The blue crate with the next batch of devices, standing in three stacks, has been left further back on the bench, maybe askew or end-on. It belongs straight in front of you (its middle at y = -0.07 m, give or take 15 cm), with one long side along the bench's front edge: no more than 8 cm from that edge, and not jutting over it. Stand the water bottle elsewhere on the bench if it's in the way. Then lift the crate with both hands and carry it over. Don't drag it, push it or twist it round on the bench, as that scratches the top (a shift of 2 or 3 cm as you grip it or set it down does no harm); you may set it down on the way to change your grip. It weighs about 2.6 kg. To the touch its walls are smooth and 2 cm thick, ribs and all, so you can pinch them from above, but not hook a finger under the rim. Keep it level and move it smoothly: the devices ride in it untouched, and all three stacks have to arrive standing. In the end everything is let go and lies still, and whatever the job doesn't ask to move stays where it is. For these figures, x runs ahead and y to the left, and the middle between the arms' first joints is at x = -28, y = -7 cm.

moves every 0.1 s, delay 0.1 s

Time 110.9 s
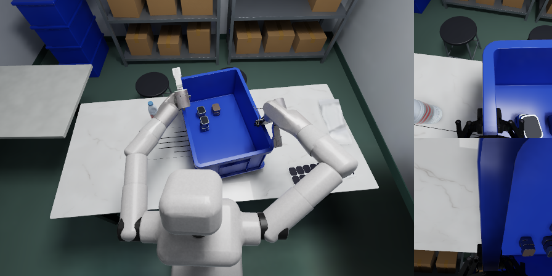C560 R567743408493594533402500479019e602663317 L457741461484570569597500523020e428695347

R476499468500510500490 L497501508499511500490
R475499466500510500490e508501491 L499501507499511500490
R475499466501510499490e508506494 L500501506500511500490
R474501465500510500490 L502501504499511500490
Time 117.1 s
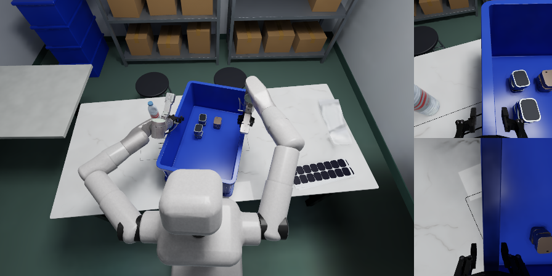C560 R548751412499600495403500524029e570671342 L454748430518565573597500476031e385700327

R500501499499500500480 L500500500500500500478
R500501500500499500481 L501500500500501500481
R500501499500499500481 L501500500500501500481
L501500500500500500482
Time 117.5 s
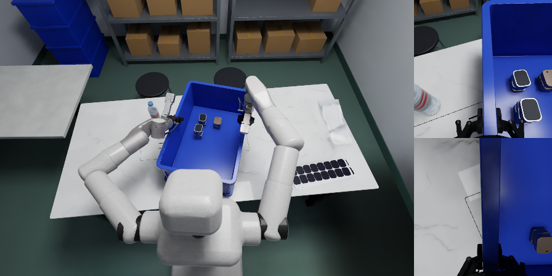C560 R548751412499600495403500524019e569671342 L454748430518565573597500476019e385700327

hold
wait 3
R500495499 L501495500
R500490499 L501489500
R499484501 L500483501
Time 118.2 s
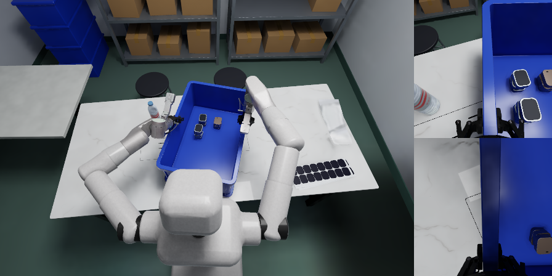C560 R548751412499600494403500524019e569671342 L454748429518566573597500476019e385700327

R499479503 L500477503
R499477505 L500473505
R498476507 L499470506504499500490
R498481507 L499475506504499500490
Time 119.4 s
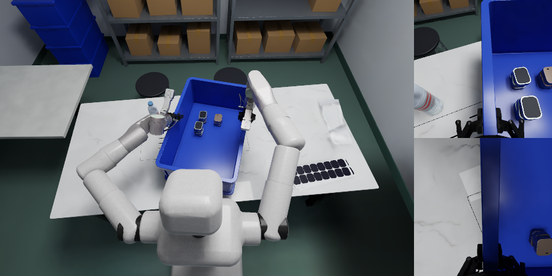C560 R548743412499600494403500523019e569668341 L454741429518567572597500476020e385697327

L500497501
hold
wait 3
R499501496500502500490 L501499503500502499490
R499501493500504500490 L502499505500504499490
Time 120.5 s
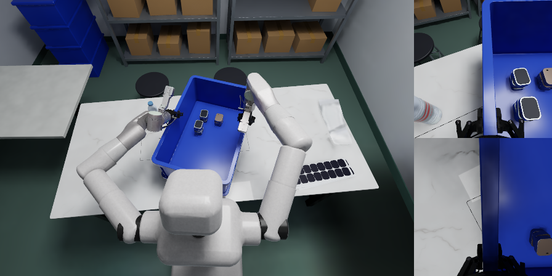C560 R547743406498600495406500535019e574663337 L455740434526566571594500466019e386697328

R496500475500512500490 L509501514499513500490
R495500474499512500490 L510501514499513500490
R495500472499512500490 L512501512499513500490
R495500472500513500490 L514501511499513500490
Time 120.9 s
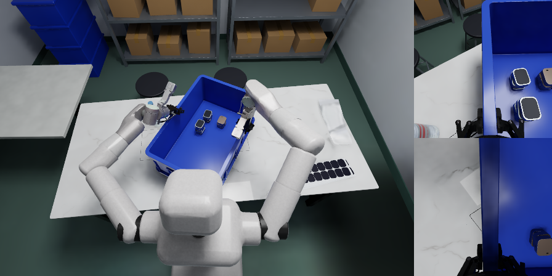C560 R544743398497600495413500549019e580658332 L458740439536566566587500452019e389695331

R494499471500513500490 L515501509499513500490
R493499471500513499490 L516501508500513500490
R492499470500513500490 L517501506500513500490
R492500470500512500490e516496487 L518501504499513500490
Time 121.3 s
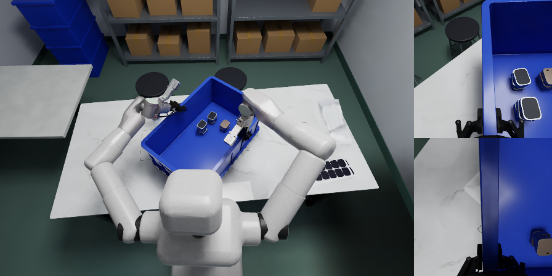C560 R540743386497600495424500564019e585653326 L463740443548566558577501436019e395693335

R491500470500512500490e516499488 L519501503499513499490
R489500470500513500490 L520501502499513499490
R488500468500513500490 L521501500499513500490
R488499468500512500490 L522500497499513500490
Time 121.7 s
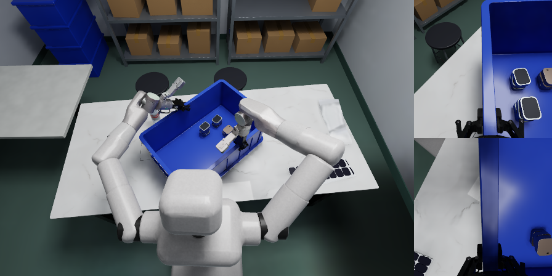C560 R535743373496600496437501578019e589651321 L470740444558566548563501423019e402691339

R488499469501512500490 L523500496499513499490e521503510
R487500470501513500490 L523501496499513499490e523504511
R487500469500513500490e508502494 L525502492499512498490
R487500467500512500490e508504496 L525503489499512499490
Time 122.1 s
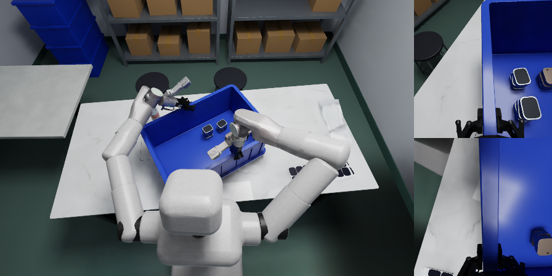C560 R529743361496600498453500588020e591649318 L478739442566566537548501412020e411691343

R485501467500512501490 L525504487498513500490
R485501468500512500490 L526505487498513500490
R485500469500512500490 L526504485498513499490
R486501469500512500490 L525504483499512499490
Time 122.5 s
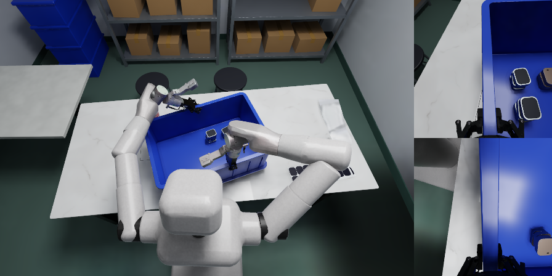C560 R523743348495600498470500595020e593650317 L488739437571566524530501405020e420691346

R486502470500510500490 L523505481498511500490
R487503472500509500490 L522506480498510500490
R488504479500508500490 L519507484498509500490
R489506484499507500490e491501508 L517508488498508500490
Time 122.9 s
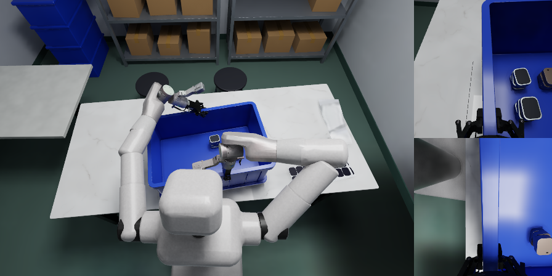C560 R517742336495600500486500599019e592652319 L496739430574566512515502401020e426692347

R493511490499504500490e490495504 L510514491498504500490
R499515495 L506517493
R501515498 L502517495
R500514499e493494500 L501516496
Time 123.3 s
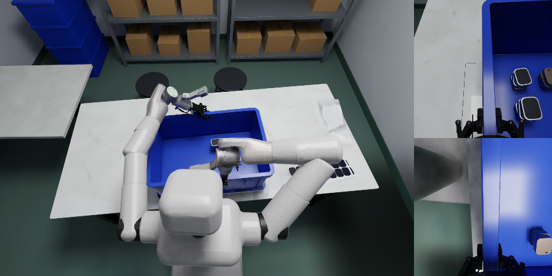C560 R514746333495600500491500600019e589652321 L500743428574566508509502400020e429693347

R500513500e491488498 L501514497
R501510500 L501512497
R502506500 L502508498
R501504500e498497499 L502506497
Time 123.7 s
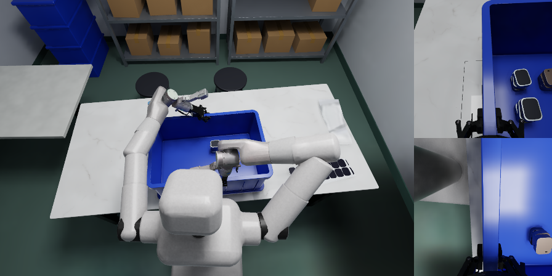C560 R514750333495600500491500600019e587649321 L500747428574566508509502400020e429695347

R501503500e498497499 L501505497
L501504497
L501504497
L501504497
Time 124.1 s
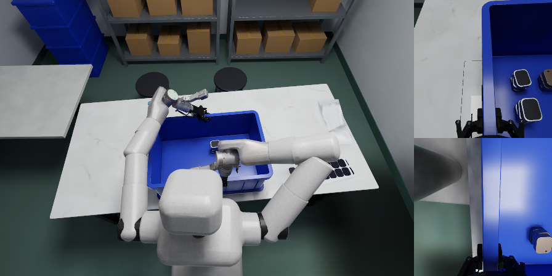C560 R514750333495600499491500600019e586649321 L500747428574566508509502400020e429695347

L501504498
L501504498
L501504498
L501504498
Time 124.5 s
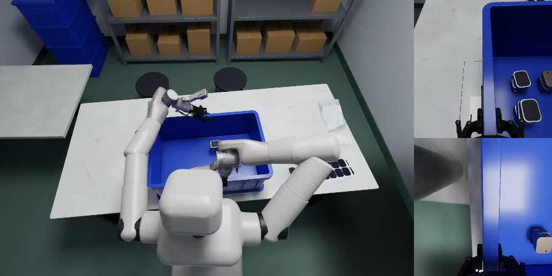C560 R514751333495600499491500600019e586649321 L500747428575566508510501400020e429695347

L501503498
L501503498
L501504498
L501504498
L501503498
L501503498
R500500500500501500519 L501504498499501500520
R500500500500501500519 L501504498499501500520
R500501500500500500517 L500504498500501501517
R501501498500500500505 L495505501500499501505
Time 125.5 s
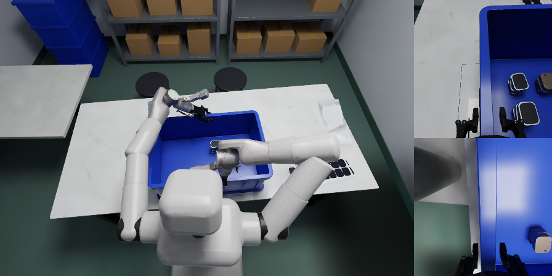C560 R514751333495600500491500600035e586649321 L501747427576565506508500400035e430696347

R501501497 L495504501
R501500498 L497502501
hold
hold
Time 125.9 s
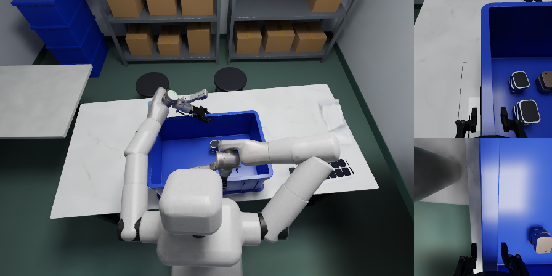C560 R514751333495600500491500600038e587649321 L500747427575565507509500400038e429696347

R500491500500500500508 L500492500500499500509
R500483500500500500508 L500483500500497500509
R499468503501500500521e500476477 L500466501501495500522
R499459503501500501517e499471469 L500456501501494500518
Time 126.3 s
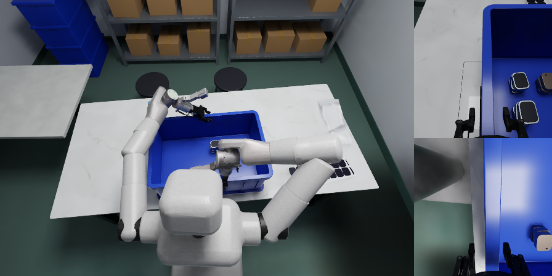C560 R515746331495600498491502600047e587647319 L500744427575566509512499401047e426693347

R499463507503500500519 L501459501501495500519
R499472506503500500510 L501468501501496499511
R499485504502500500506 L500483500501498499506
R499494503e499494493 L499492500
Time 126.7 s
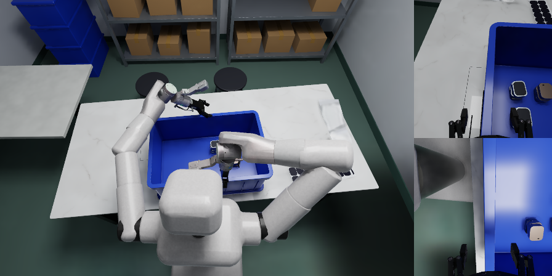C560 R515734332495600499491501600068e587639310 L500732427574566514519500402068e421687346

R499498501e498496496 L500497500
L501497501
L500497501
L500497501
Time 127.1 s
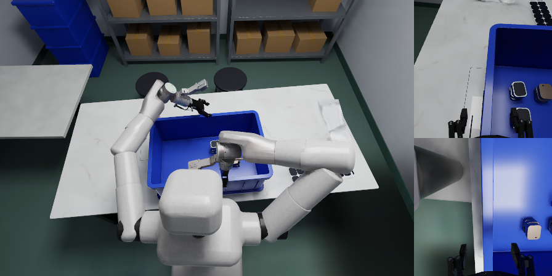C560 R514733333495600500491500600069e586638309 L500731427574566514519500402069e420686345

hold
hold
hold
hold
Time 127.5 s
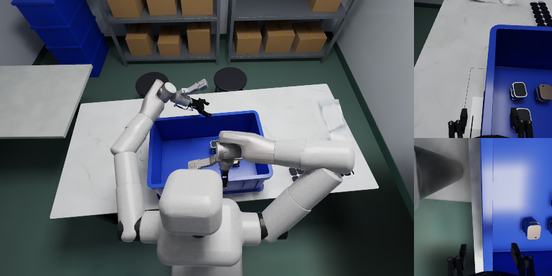C560 R514733333495600500491500600069e586638309 L500730427574565515519500402069e420686345

hold
hold
hold
hold
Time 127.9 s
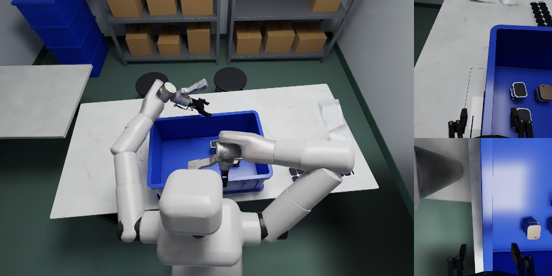C560 R514733333495600500491500600069e586638309 L500730427574565515519500402069e420686345

hold
hold
hold
hold
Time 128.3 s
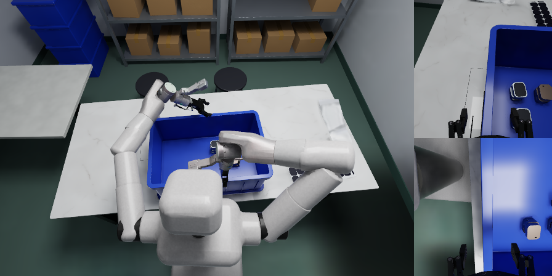C560 R514733333495600500491500600069e586638309 L500730427574565515519500402069e420686345

hold
hold
hold
hold
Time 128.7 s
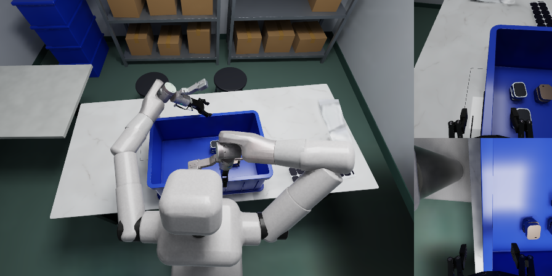C560 R514733333495600500491500600069e586638309 L500730427574565515519500402069e420686345

done
